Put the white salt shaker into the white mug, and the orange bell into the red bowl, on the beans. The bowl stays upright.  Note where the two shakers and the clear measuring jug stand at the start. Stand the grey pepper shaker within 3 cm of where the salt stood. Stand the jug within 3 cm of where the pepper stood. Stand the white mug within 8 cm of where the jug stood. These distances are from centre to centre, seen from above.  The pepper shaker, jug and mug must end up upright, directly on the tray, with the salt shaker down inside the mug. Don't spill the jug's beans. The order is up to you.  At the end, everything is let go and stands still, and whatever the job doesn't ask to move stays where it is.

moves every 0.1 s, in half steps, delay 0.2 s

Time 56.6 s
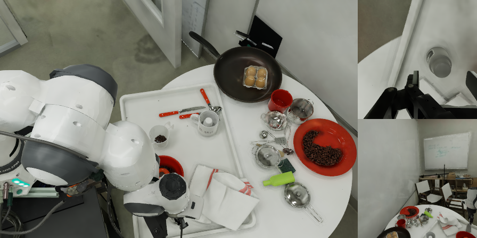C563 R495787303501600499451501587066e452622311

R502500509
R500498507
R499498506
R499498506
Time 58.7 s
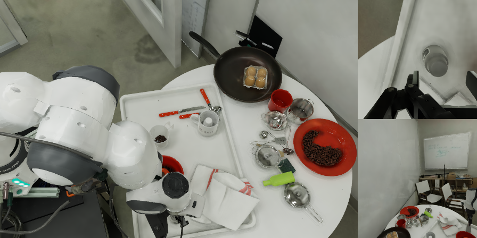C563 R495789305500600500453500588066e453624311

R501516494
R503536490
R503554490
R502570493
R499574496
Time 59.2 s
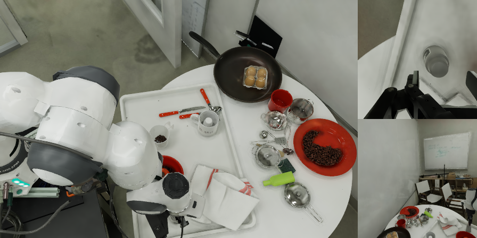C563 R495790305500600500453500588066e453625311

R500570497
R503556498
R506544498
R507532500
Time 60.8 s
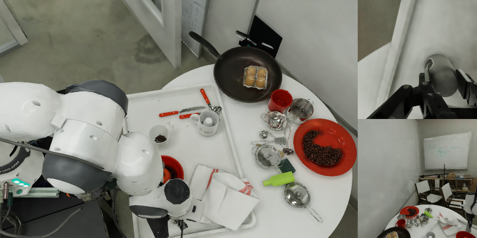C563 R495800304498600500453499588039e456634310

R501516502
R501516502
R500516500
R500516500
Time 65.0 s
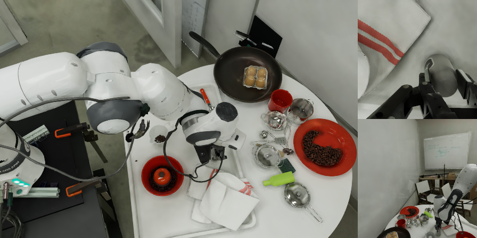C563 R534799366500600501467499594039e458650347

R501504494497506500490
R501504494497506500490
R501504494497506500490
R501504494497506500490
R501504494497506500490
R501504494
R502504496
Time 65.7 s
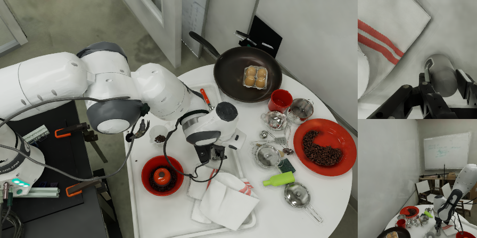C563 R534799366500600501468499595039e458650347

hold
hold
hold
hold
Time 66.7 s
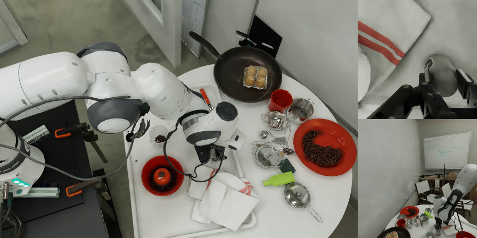C563 R534800366500600500470500595042e458650348

R502500499500498500505
R503498500
R503496500
R502496499
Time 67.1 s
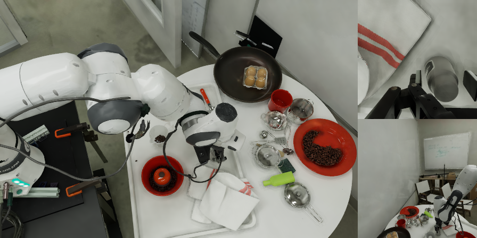C563 R534801366500600500470500595060e458651348

R502496499
R500496500
R500496500
R500496500
R496468498
R492440499
R482404499
R467372499501494502500
R428366504502488503500
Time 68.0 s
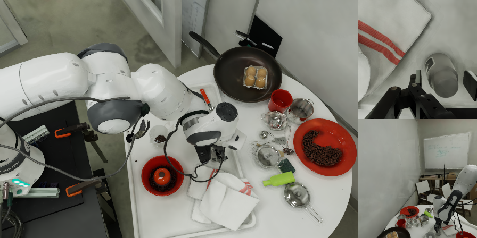C563 R535799366501600500470500595060e458649348

R391372511504484505500
R344400519508476507474
R311424524509472508474
R291448524510470507478
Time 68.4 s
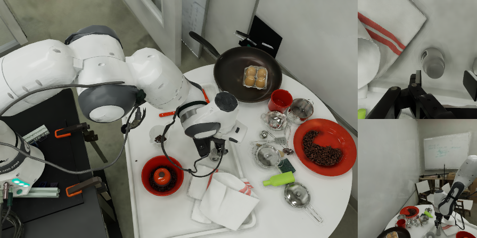C563 R531785368501600501467500594058e456635348

R286460520510468507488
R300472516509472506500
R319478515508474504500
R362492508507480502500
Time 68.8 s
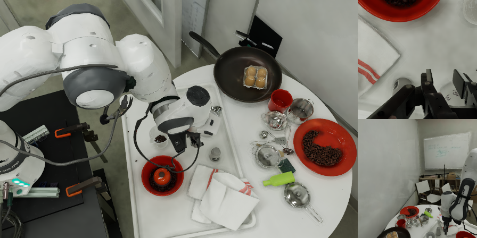C563 R506782373497600504456495589034e453623348

R396506505506484501500
R437500502503490500500
R466494501502492499500
R484488502502492499500
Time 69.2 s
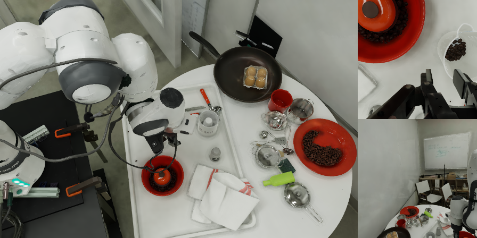C563 R487785374495600506449492586035e451620349

R491488502502494496500
R490488500502494496500
R490488500502494499500
R489488498502494499500
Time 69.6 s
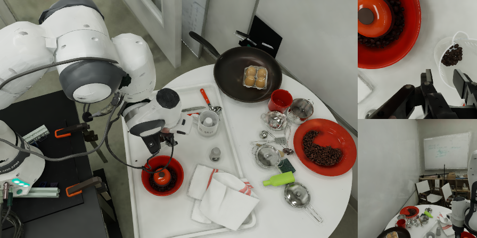C563 R485785375495600507449492586035e451620349

R489488498502494499500
R489488498502494499500
R489488498502494499500
R489488498502494499500
R489488498502494499500
R489488498
R492488499
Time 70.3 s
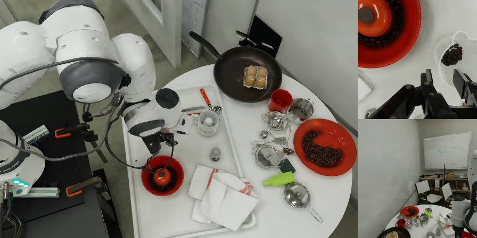C563 R485785375495600507448492585035e451620349

R494486499
R497486500
R500486500
R500486500
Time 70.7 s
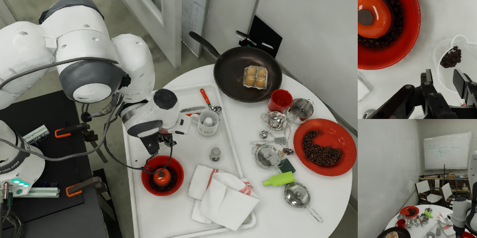C563 R484785375495600507447492584035e451620349

R500488500
R500488500
R500488500
R500488500
R500488500
R497488500
R497490500
R497494500
R497498500
hold
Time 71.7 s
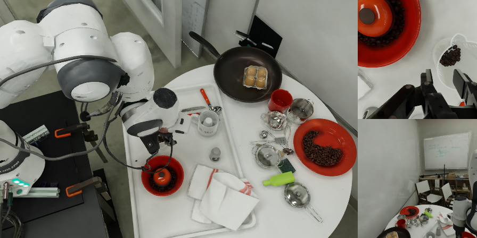C563 R484784375496600507446492584035e451619349

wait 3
R498516501
R501534502
R501550502
R502566503
R508570504
R512570503
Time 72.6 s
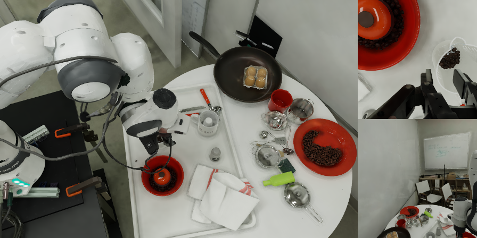C563 R482785374495600507446491584035e451620349

R512560503
R514550502
R514538502
R516532501
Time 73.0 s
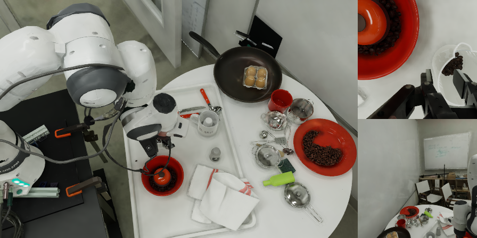C563 R481791375494600507447491584035e453625350

R514526499
R514524499
R512524499498500497466
R512524499498500497466
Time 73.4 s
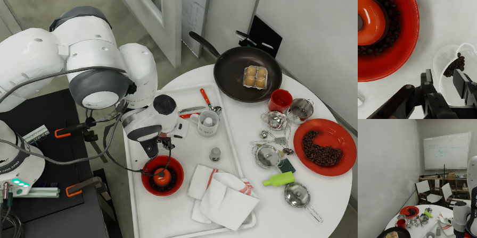C563 R482793375494600508447490584035e454627350

R512524499499500498469
R511522502499500498479
R511522502499500498489
R510522500
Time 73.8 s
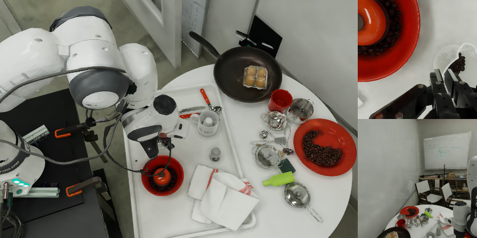C563 R482793375494600507447491584008e454627350

R510522500
R511522502
R511522502
R511522502
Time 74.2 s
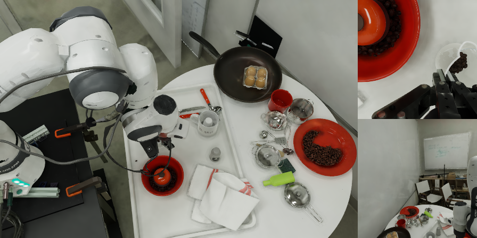C563 R482793375494600507447491584004e454627350

R511522502
R510522500
R510520500
R506520501
R506520501
R506520501
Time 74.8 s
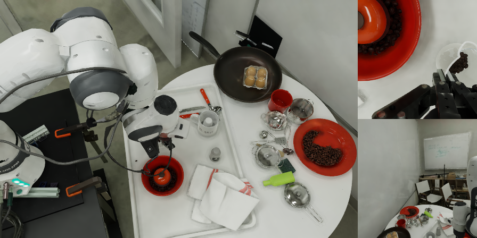C563 R483793375494600508447491584004e454626350

R506520501
R506520501
R506520501
R506520501
R500494497
R496466495499502498497
R496426491499508498497
R496384485499512498497
R497352465499520498497
R492334446498526501497
R490360416498532504497
R488392394499534506497
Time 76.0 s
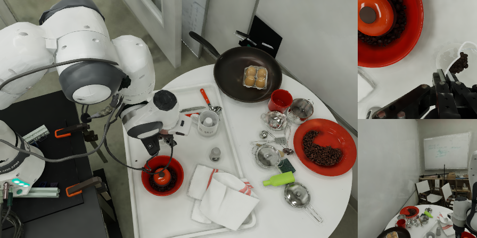C563 R485782373498600508449492586004e451618348

R490438363499538506497
R493474343502540506497
R496492331502542506497
R500496326502542503497
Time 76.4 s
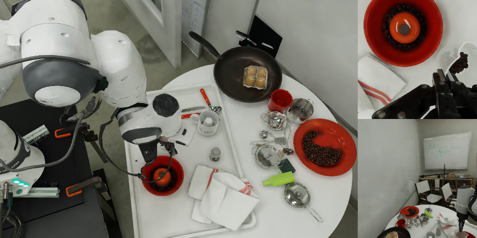C563 R488769357499600507463493593004e445605337

R505494329504542502497
R507494332504542502497
R512498339504540502497
R519500344504538502497
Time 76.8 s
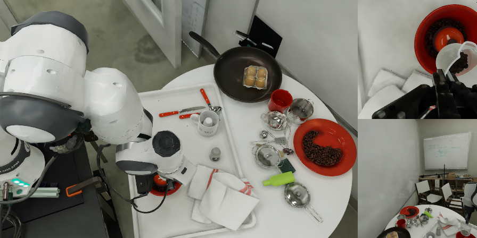C563 R489769328499600507483493598004e445604321

R524526368504532502497
R528552390504528502497
R523590428506524501497
R518618454504522502497
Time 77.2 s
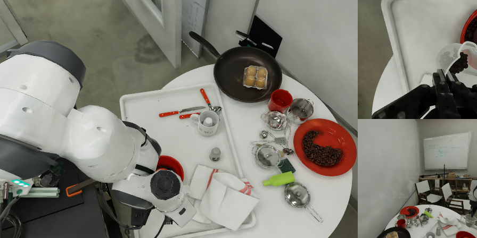C563 R490769303501600506501494600004e442606307

R512618479504516502497
R508610491503514500497
R510584497502510499497
R510560497500508497497
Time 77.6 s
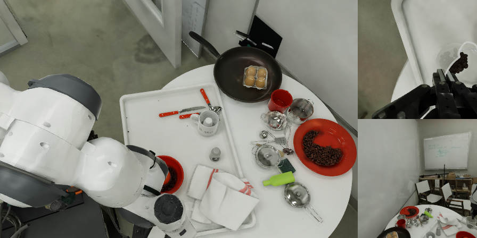C563 R491782295500600508509492599004e446617300

R510542497500506497497
R508532497500506497497
R508520497
R508514497
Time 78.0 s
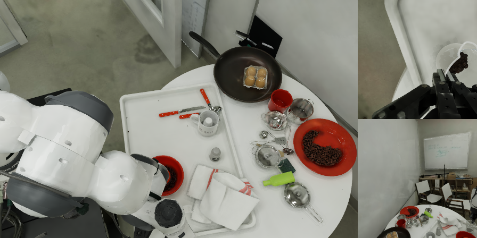C563 R491791295500600509511491599004e449626299

R506508498
R506506498
R505504496
R503504498
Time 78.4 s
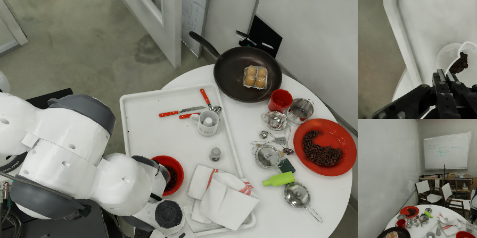C563 R491793295500600509511491599004e450627298

R503504498
R503504498
R503504498
R503504498
R504504499
R503504500
hold
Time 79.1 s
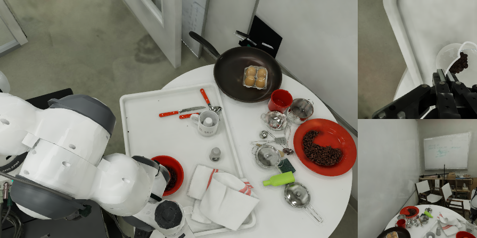C563 R491793295501600509513491599004e450628298

hold
hold
hold
hold
R502500503
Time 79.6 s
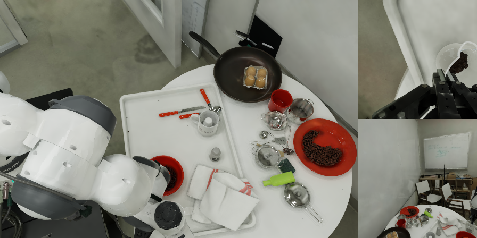C563 R492793295501600509513491599004e450628298

R502500503
hold
hold
hold
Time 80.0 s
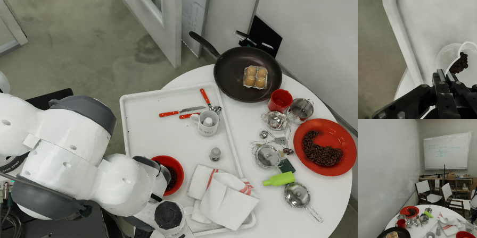C563 R492793295501600509513491599004e450628298

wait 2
R500500500498500501520
R500500500498500501520
R500500500498500501518
R497500500498500501509
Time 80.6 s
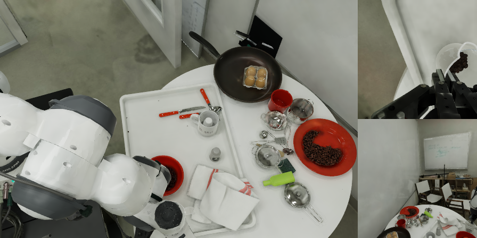C563 R492793295501600509513491599011e450628298

R496500498
R496500495
R496500495
R496500495
R496500495
R496500495
R496500495
R493476498
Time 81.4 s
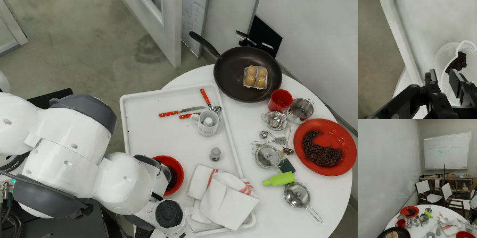C563 R492793296501600509513491599024e450628299

R490452500
R493428508
R492406513
R505412551501496502500
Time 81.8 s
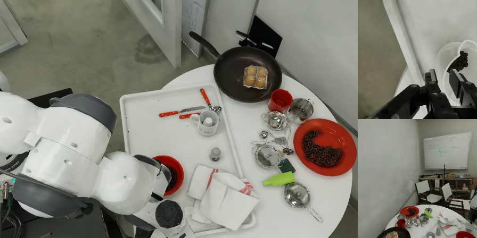C563 R493792295502600508513492599024e450627299

R517424590501494504500
R535444638501490504500
R547458670499486506500
R552470688496484505500
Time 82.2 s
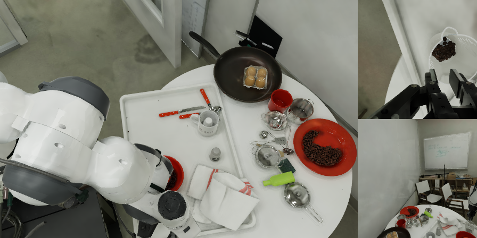C563 R497783300503600507509492599024e449620305

R558478686496482505500
R563484675494480505500
R569488666494480505500
R572492661492480503500
